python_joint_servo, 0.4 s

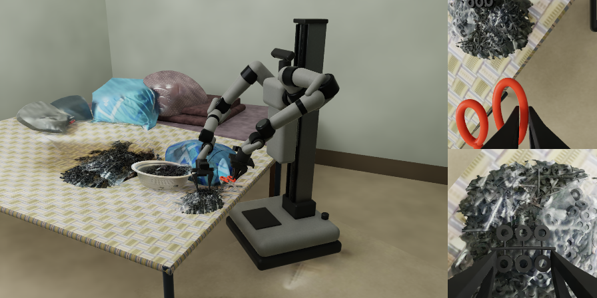R joints -41 11 -66 -81 20 40 -26, 448 132 62, 12 55 -83, 98 -18 3, 51. L joints -56 91 -74 -119 -3 2 -39, 361 300 174, 26 -21 -94, -94 16 -29, 9. Camera 930 1693 850, -33 -88 -34, -94 35 0
right.servo_j([-0.717, 0.187, -1.147, -1.415, 0.348, 0.693, -0.454])
right.gripper.move(0.051)
left.servo_j([-0.981, 1.595, -1.296, -2.073, -0.047, 0.035, -0.682])
left.gripper.move(0.009)

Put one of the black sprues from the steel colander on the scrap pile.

right.servo_j([-0.710, 0.184, -1.149, -1.405, 0.338, 0.684, -0.453])
right.gripper.move(0.040)
left.servo_j([-0.981, 1.596, -1.295, -2.072, -0.050, 0.035, -0.685])
left.gripper.move(0.000)
